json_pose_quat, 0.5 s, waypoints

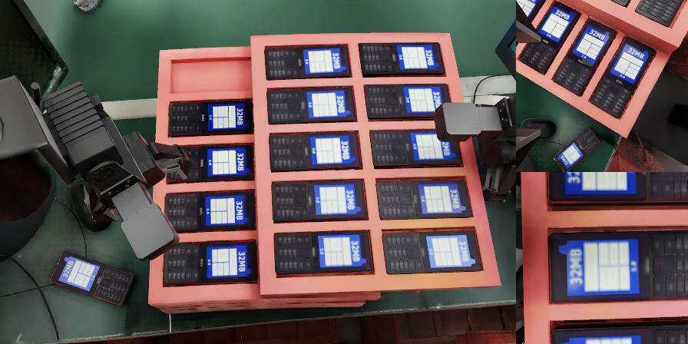R 424 -327 139, 1 17 -99, 100 -4 0, 107. L 384 159 226, 1 -13 -99, -45 88 -12, 99. Camera 159 27 914, 34 -2 -94, -7 -100 0
{"right": {"position": [0.424, -0.327, 0.139], "rotation": [0.058, -0.718, -0.691, -0.062], "gripper": 0.107}, "left": {"position": [0.384, 0.159, 0.226], "rotation": [0.010, 0.233, -0.970, 0.063], "gripper": 0.099}}

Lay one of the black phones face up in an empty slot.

{"left": {"position": [0.348, 0.230, 0.224], "rotation": [-0.044, -0.085, -0.994, 0.054], "gripper": 0.093}}
